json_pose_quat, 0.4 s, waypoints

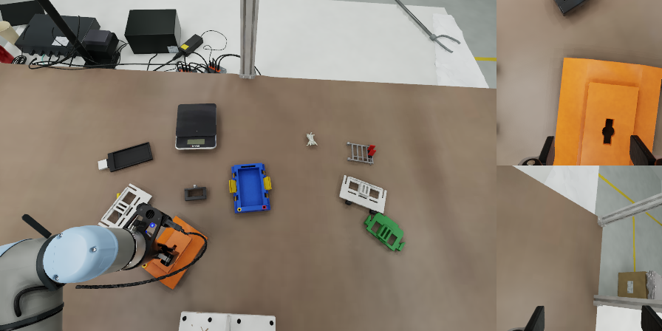R 687 -882 286, 41 -59 -70, 9 -73 67, 88. L 281 196 80, 11 -3 -99, -40 -91 -2, 71. Camera 255 -28 725, 40 -1 -92, 4 -100 3
{"right": {"position": [0.687, -0.882, 0.286], "rotation": [0.345, 0.913, 0.119, 0.182], "gripper": 0.088}, "left": {"position": [0.281, 0.196, 0.080], "rotation": [0.003, 0.977, -0.207, 0.055], "gripper": 0.071}}

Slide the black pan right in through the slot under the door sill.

{"left": {"position": [0.374, 0.281, 0.062], "rotation": [-0.055, 0.994, 0.079, 0.049]}}
